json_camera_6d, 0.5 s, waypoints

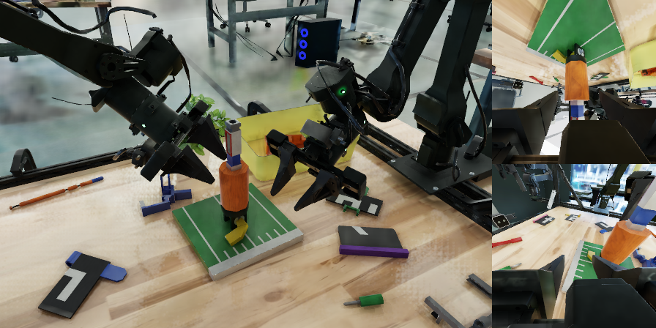R 64 52 574, -63 71 -30, -74 -44 51, 42. L -49 2 582, 77 62 18, 24 -54 80, 63. Camera 452, 0 -83 -55
{"right": {"position": [0.064, 0.052, 0.574], "rotation": [-0.228, -0.544, -0.808, -0.740, -0.442, 0.507], "gripper": 0.042}, "left": {"position": [-0.049, 0.002, 0.582], "rotation": [-0.595, 0.571, 0.566, 0.243, -0.544, 0.803], "gripper": 0.063}}

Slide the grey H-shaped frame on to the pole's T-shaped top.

{"right": {"position": [0.165, 0.134, 0.504], "rotation": [0.093, -0.232, -0.968, -0.988, -0.145, -0.060], "gripper": 0.042}, "left": {"position": [-0.049, 0.002, 0.582], "rotation": [-0.594, 0.570, 0.567, 0.244, -0.544, 0.803], "gripper": 0.064}}
